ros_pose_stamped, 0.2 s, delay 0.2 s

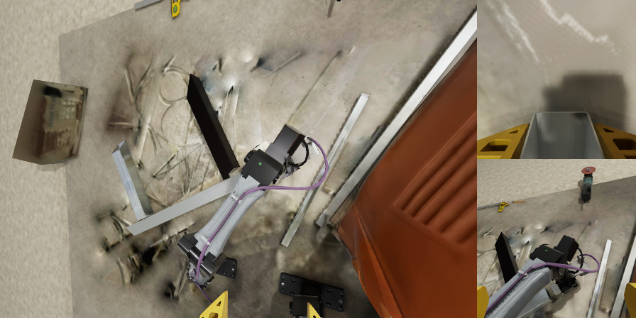R 267 -126 468, 89 12 -44, 4 -98 -18, 93. L 430 -81 19, 7 -9 -99, -88 -48 -2, 37. Camera 457 -170 696, -6 36 -93, 5 -93 -36
right_pose: {position: {x: 0.2674, y: -0.1259, z: 0.4681}, orientation: {x: -0.849, y: 0.030, z: -0.520, w: 0.087}}
right_gripper: {position: 0.0930}
left_pose: {position: {x: 0.4301, y: -0.0807, z: 0.0192}, orientation: {x: 0.858, y: -0.511, z: 0.053, w: 0.021}}
left_gripper: {position: 0.0374}

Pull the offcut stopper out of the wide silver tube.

right_pose: {position: {x: 0.2674, y: -0.1259, z: 0.4682}, orientation: {x: -0.850, y: 0.030, z: -0.519, w: 0.087}}
left_pose: {position: {x: 0.4332, y: -0.0941, z: 0.0269}, orientation: {x: 0.861, y: -0.505, z: 0.046, w: 0.026}}
left_gripper: {position: 0.0364}
